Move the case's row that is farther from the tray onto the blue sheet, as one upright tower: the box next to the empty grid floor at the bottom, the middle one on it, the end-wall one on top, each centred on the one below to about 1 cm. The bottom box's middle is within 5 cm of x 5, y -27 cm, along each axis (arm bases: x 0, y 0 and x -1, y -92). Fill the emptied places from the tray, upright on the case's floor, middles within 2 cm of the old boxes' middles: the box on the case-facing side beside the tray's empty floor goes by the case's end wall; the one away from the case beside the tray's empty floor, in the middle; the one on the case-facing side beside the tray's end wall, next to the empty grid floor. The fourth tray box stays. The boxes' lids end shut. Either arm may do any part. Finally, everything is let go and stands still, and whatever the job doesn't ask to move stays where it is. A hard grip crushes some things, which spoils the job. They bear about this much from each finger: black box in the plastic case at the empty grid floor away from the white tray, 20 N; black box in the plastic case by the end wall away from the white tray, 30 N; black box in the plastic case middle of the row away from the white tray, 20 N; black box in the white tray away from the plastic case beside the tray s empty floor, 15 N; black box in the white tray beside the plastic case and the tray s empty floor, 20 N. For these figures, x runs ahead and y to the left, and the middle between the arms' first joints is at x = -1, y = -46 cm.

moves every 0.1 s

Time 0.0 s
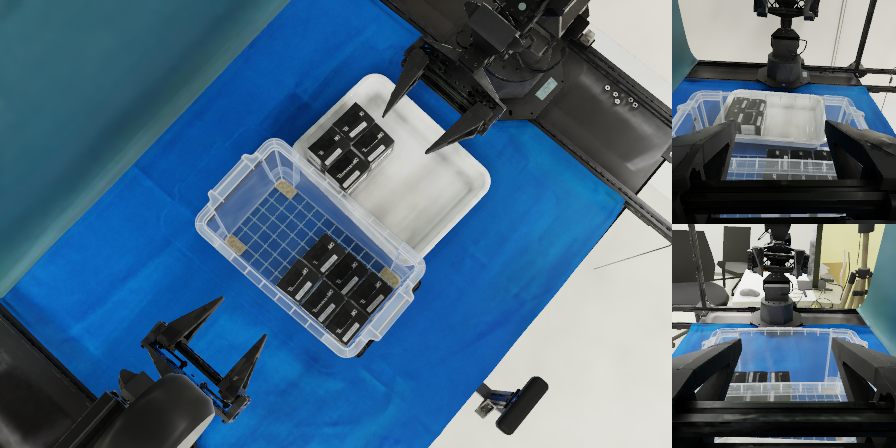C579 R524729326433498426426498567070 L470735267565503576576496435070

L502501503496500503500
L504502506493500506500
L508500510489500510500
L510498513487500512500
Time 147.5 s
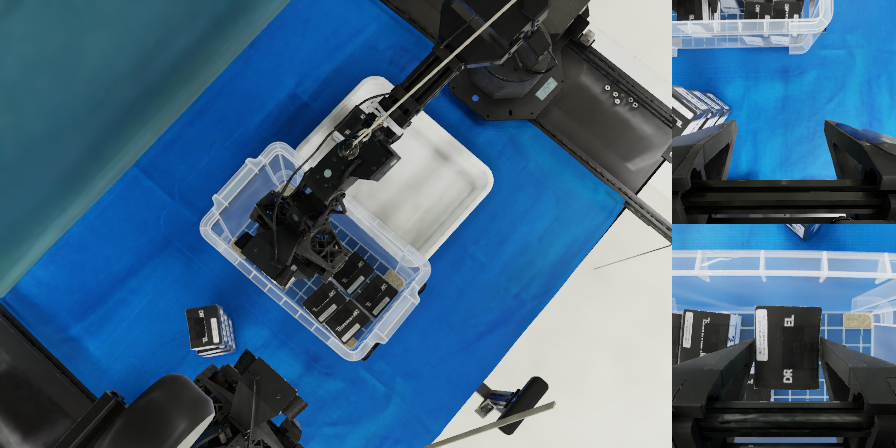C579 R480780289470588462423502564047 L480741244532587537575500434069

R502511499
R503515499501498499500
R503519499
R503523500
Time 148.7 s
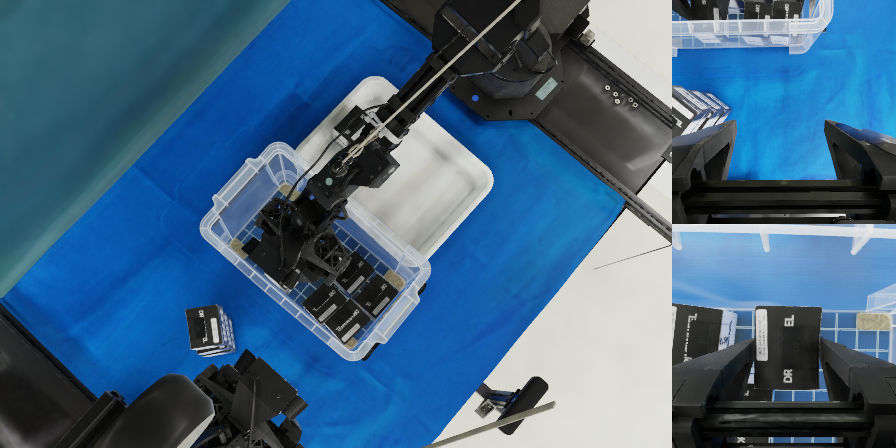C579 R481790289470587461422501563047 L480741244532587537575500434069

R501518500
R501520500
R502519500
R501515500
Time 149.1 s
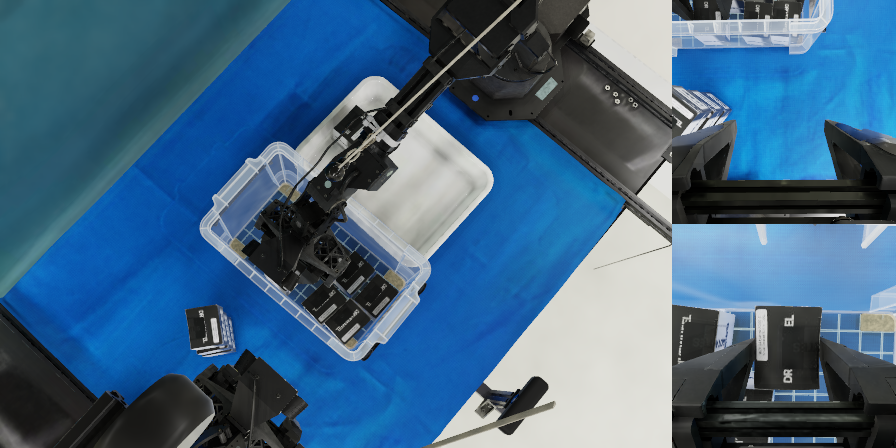C579 R480792288470587461422501563047 L480741244532587537575500434069

R502513501
R502511501
R502511501
R502511501
R502511501
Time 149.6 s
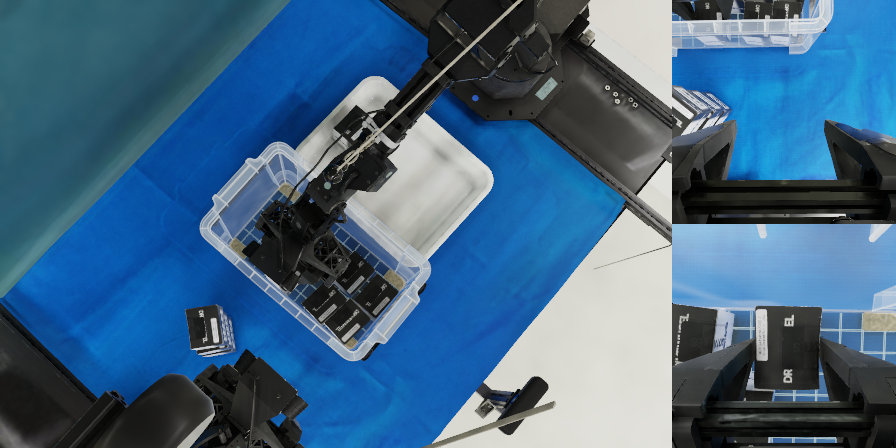C579 R480793288470587461422501563047 L480741244532587537575500434069

R502509501
R501505500
R501502500
hold
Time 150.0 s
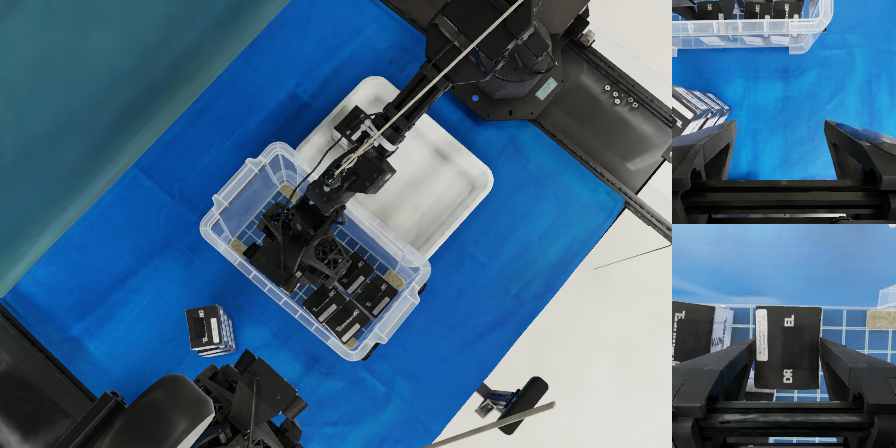C579 R481795288471588462422502563047 L480741244532587537575500434069

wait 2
R499501499
R498502498
R498501498
R498500498
R498500498499500500516
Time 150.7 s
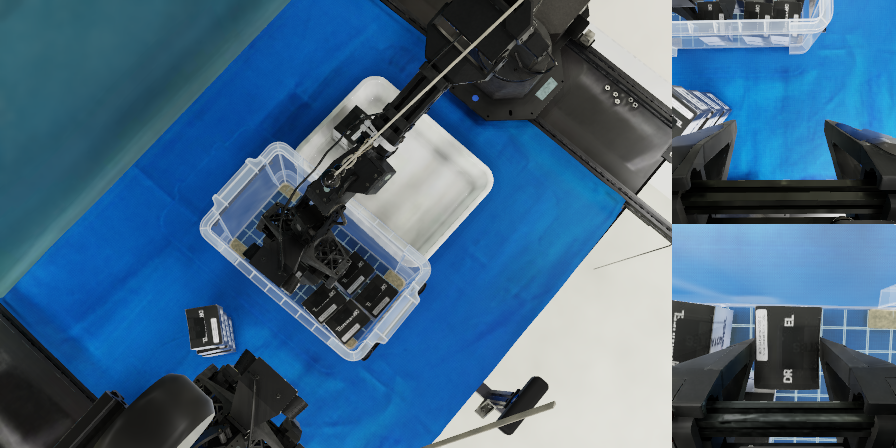C579 R481796288472588462422502563049 L480741244532587537575500434069

R498500498499500500516
R498500499500500500511
R498499499
R498497499
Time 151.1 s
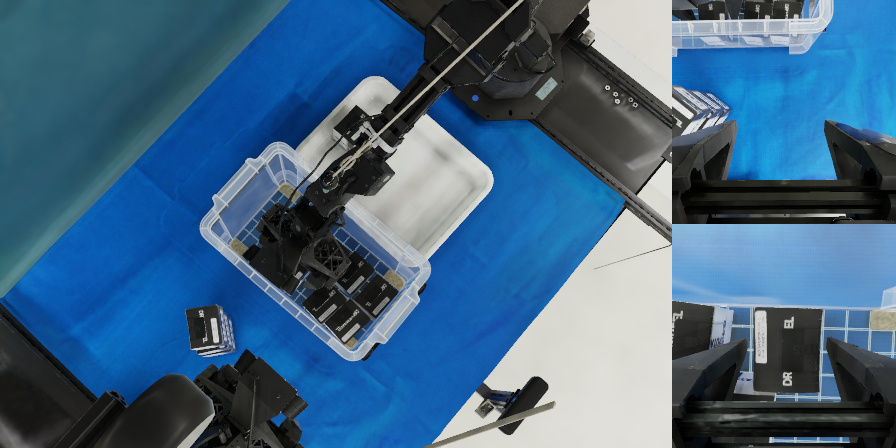C579 R481796288472588462422502562062 L480741244532587537575500434069

R498498499
hold
R499496499498501498508
R499495500496501495508
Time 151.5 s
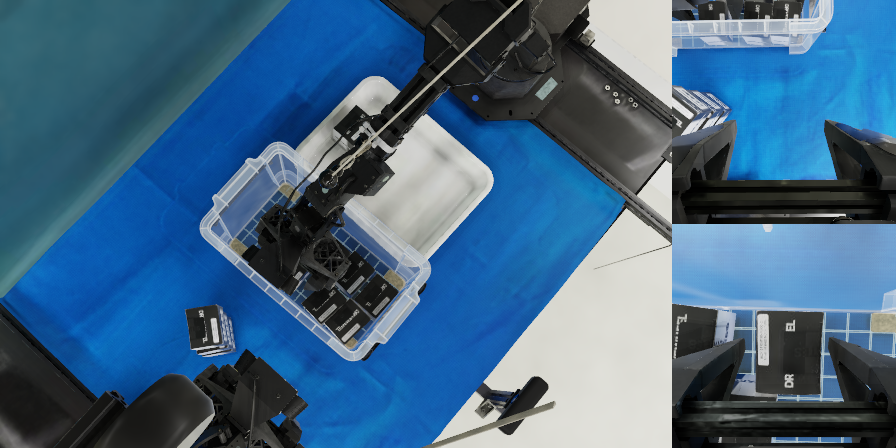C579 R481796287473588461422504562067 L480741244532587537575500434069

R497493501492502491505
R495489502489503488500
R493488503488503487500
R494488503488503486500
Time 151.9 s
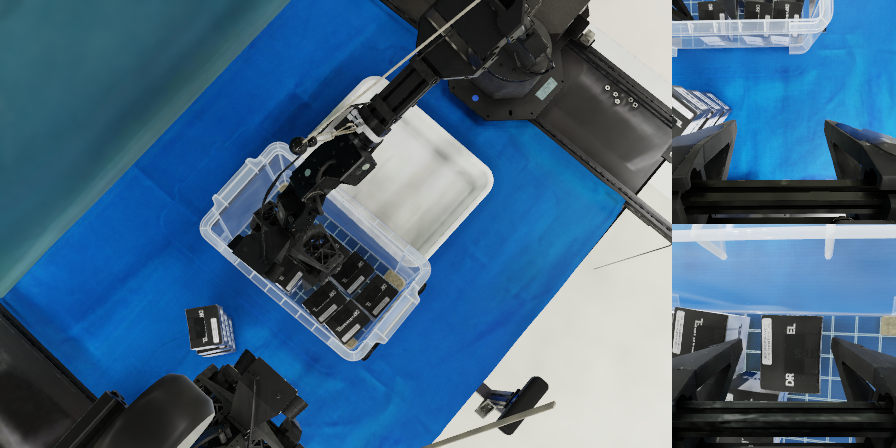C579 R481793287483586453423518561069 L480741244532587537575500434069

R497490501490503488500
R497492501492503490500
R498495500495501494500
R498498501498501497500
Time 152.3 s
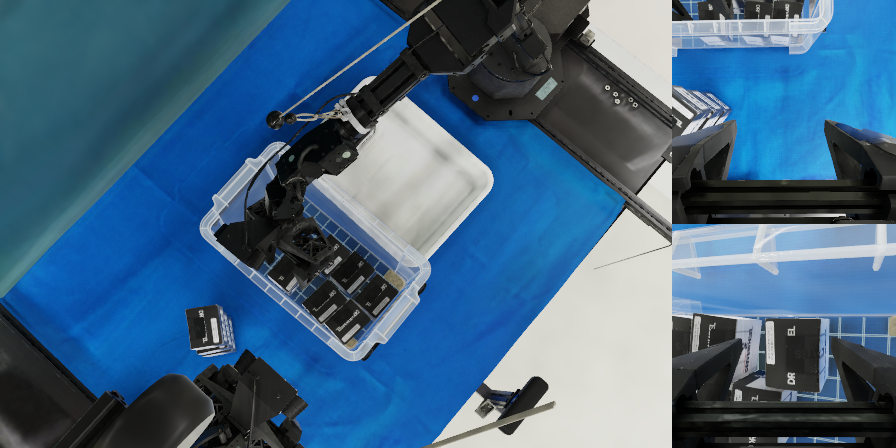C579 R480790287492583445427533560069 L480741244532587537575500434069

R505500495
R512500489
R519502484
R525502481
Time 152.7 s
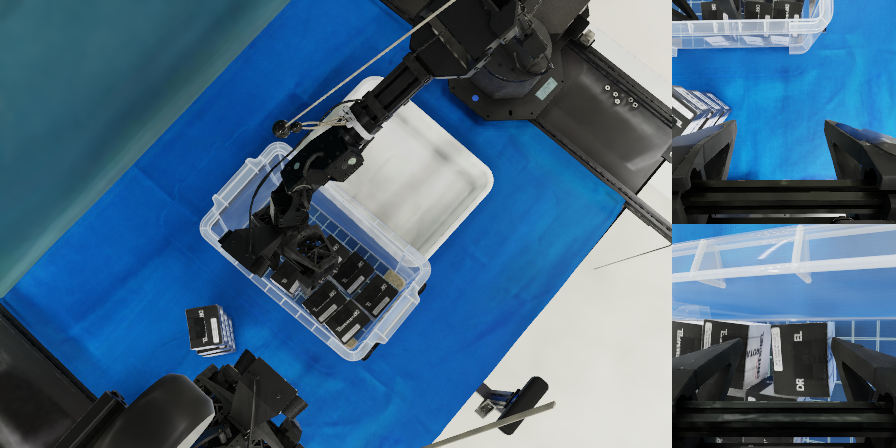C579 R482790284492583444429534561069 L480741244532587537575500434069

R519501488
R511498496
R495495510
R485492519
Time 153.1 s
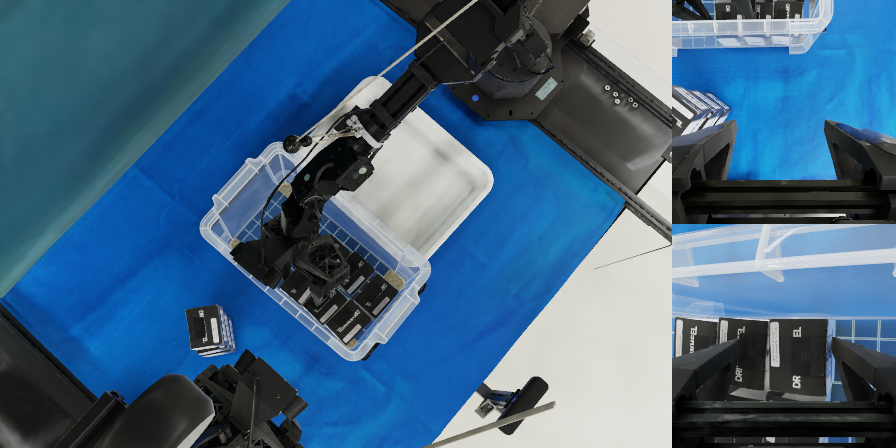C579 R486791281493583445428534560070 L480741244532587537575500434069

R485472522
R488453522
R496435520499500504500
R500429520500500506500
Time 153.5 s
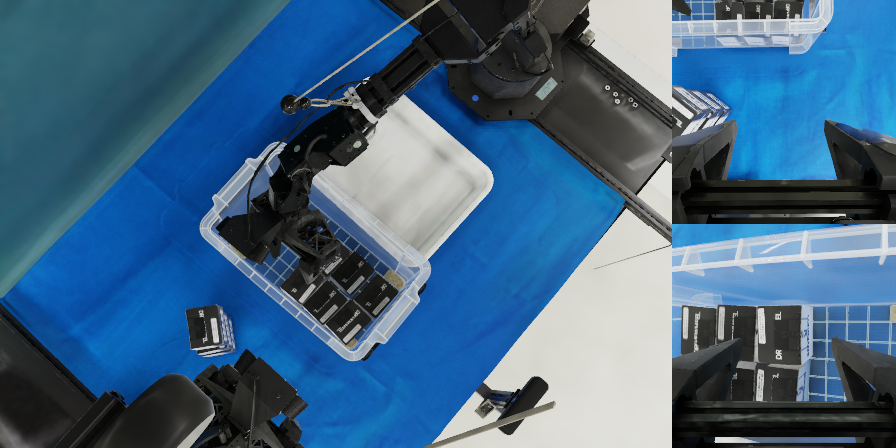C579 R483778288493584446428533561070 L480741244532587537575500434069

R504430522502500507500
R506431525504500507500
R513438530503501509500
R521444532502501510500
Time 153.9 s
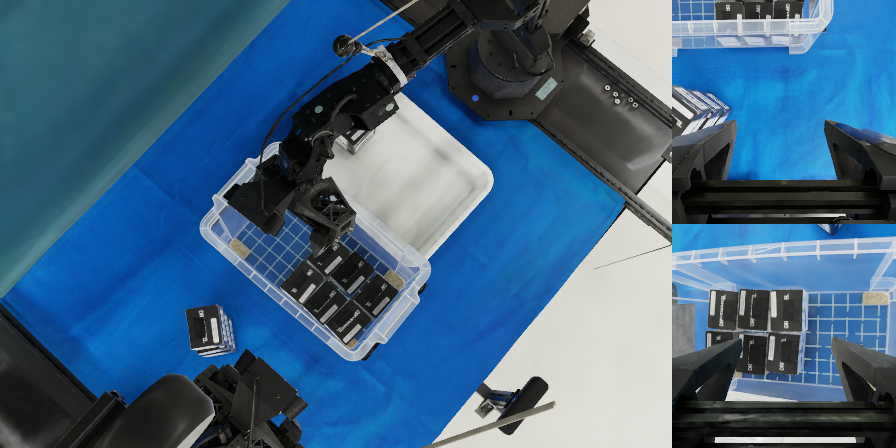C579 R487756296485585449425524561070 L480741244532587537575500434069

R528460531499502511500
R532477528497502511500
R533486525496502511500
R536490522496501510500
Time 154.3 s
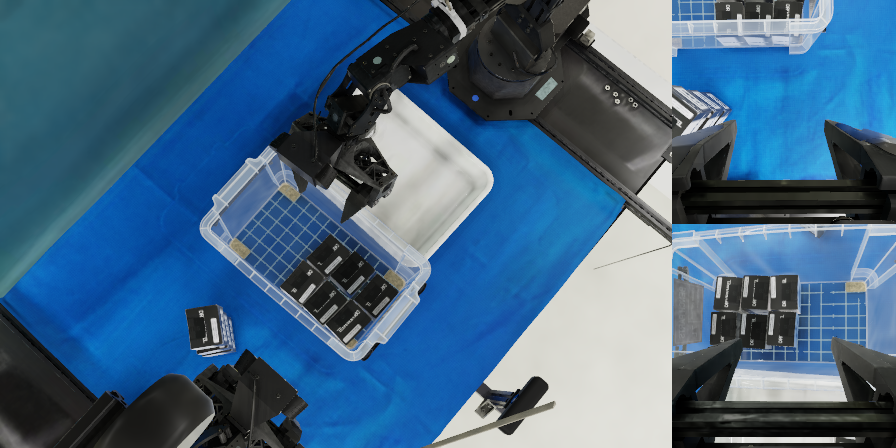C579 R497746306472580447423515563070 L480741244532587537575500434069

R537492521496501510500
R536494521496502510500
R524499514498501506500
R524501514499501505500
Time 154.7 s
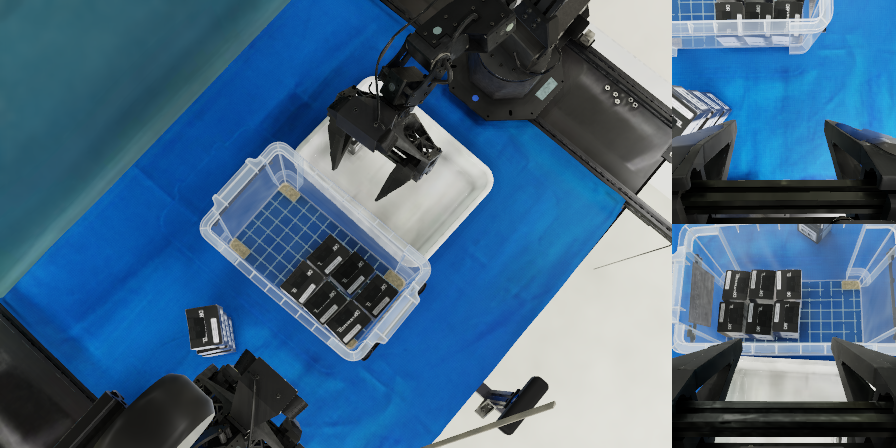C579 R507741312463573443423509563070 L480741244532587537575500434069

R525502516498501505500
R527500516498501506500
R523502514499501505500
R514505508
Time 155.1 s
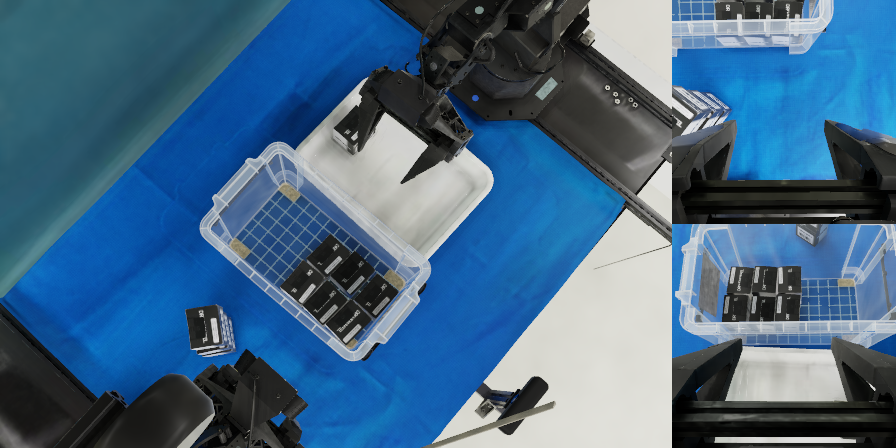C579 R517738318456568441423505564070 L480741244532587537575500434069

R511506506500500502500
R510507506500500502500
R511506506
R509507505501501501500
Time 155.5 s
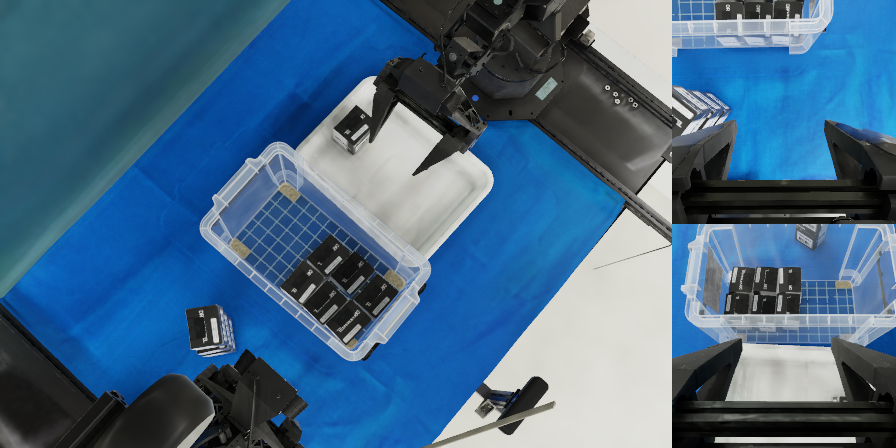C579 R520737320453564440423503564070 L480741244532587537575500434069

R508509504
R507509503501500500500
R506509503
R506509503501500500500
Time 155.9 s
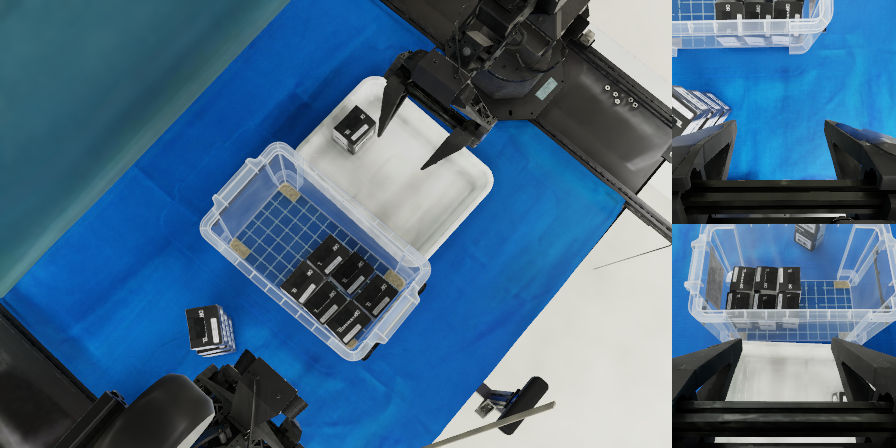C579 R523736322451563440423502564070 L480741244532587537575500434069

R504509501
R502511500
R500511499
R499511498
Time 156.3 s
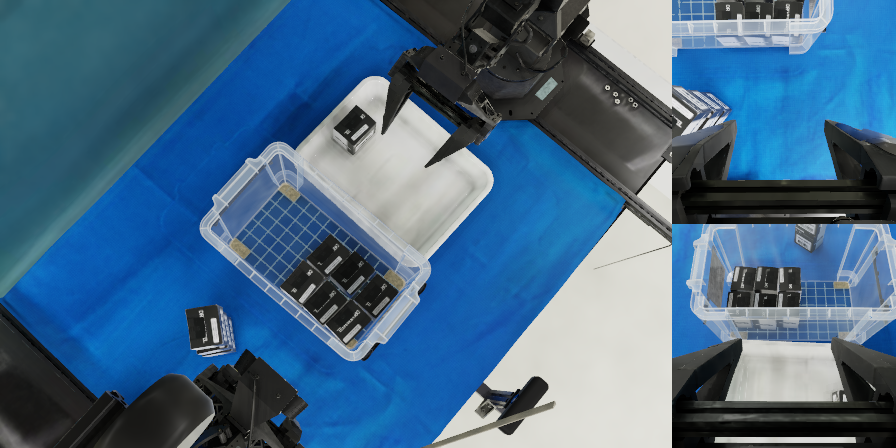C579 R524736323450562439423501564070 L480741244532587537575500434069

R499511498
R499511499
R499509499
R499505499
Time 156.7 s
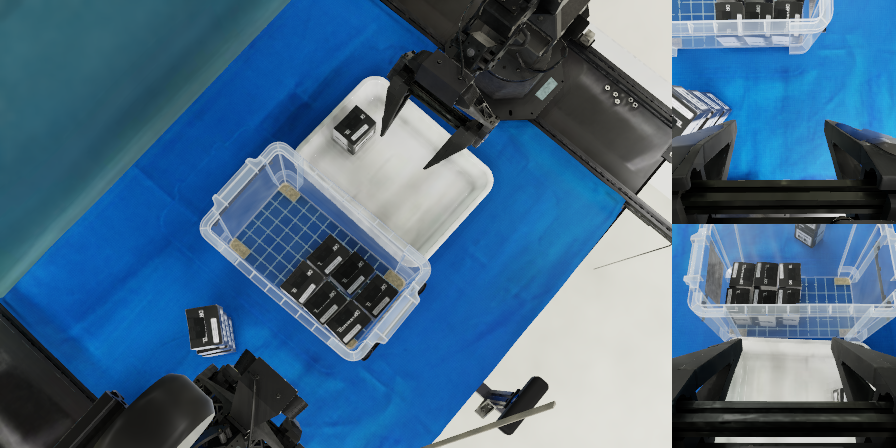C579 R524738323451563440423501564070 L480741244532587537575500434069

R500503499
hold
hold
hold
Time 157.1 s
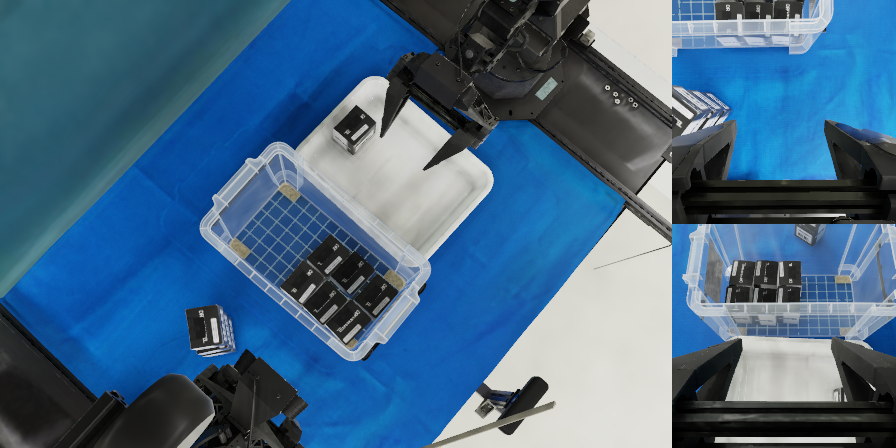C579 R524739322451564440423501564070 L480741244532587537575500434069

hold
hold
hold
hold
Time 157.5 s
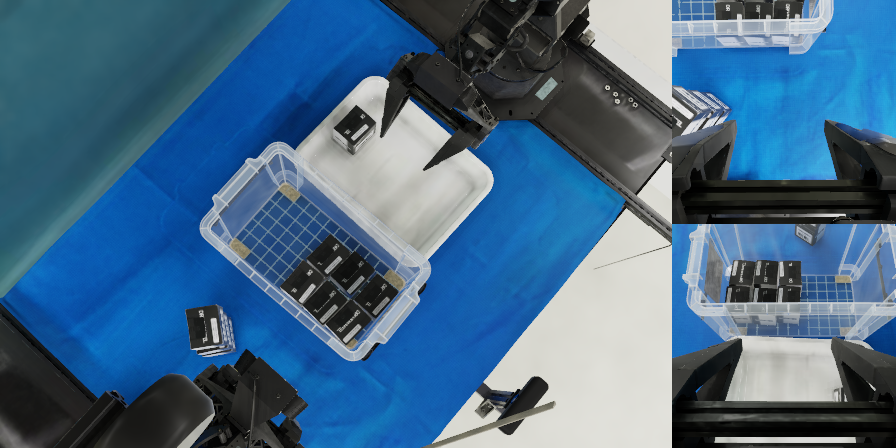C579 R524739322451564440423501564070 L480741244532587537575500434069

hold
hold
hold
hold
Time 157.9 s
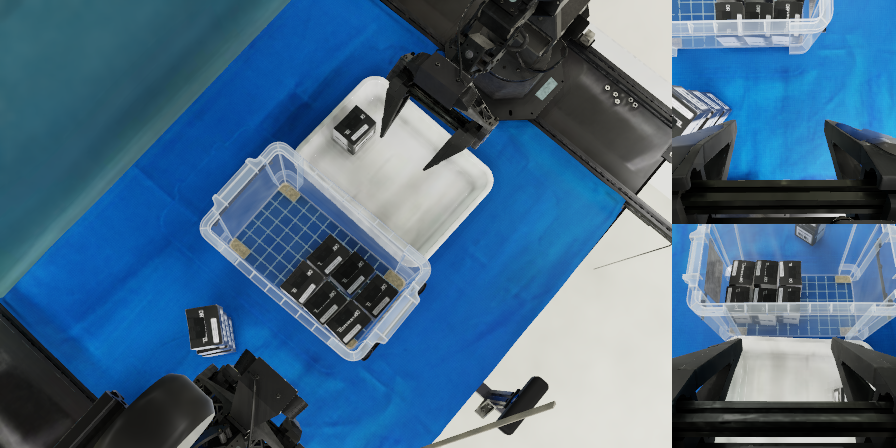C579 R524739322451564440423501564070 L480741244532587537575500434069

hold
hold
hold
hold
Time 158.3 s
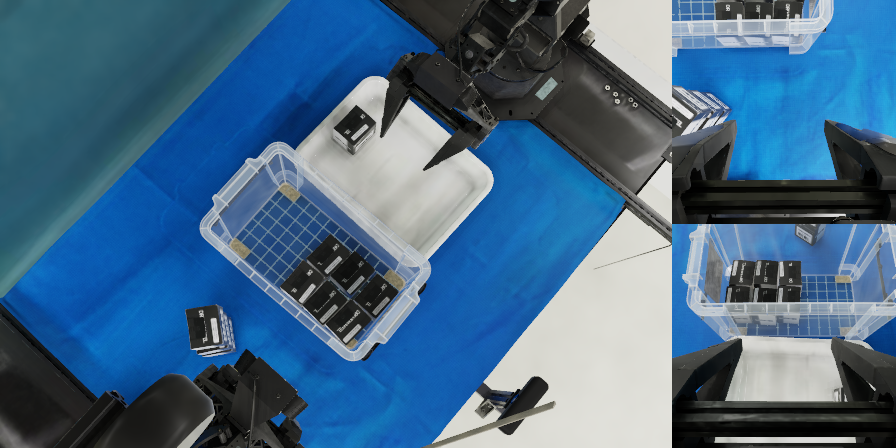C579 R524739322451564440423501564070 L480741244532587537575500434069

done
